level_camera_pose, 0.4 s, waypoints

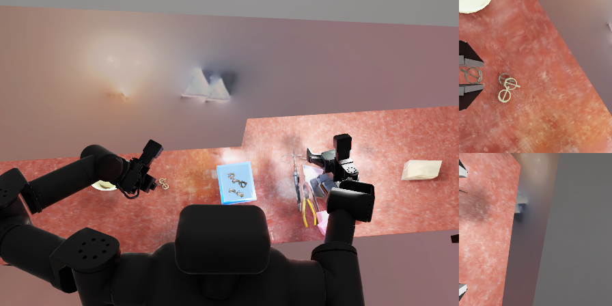R 339 1120 455, -18 57 80, 97 -2 23, 107. L -266 1183 329, 7 99 14, 87 1 -49, 21. Camera 1259, 1 94 35, 100 -1 0
R585780364482557580597498523107 L434796332507599514587501451021

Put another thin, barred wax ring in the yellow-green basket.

L431796329507599515591500458011
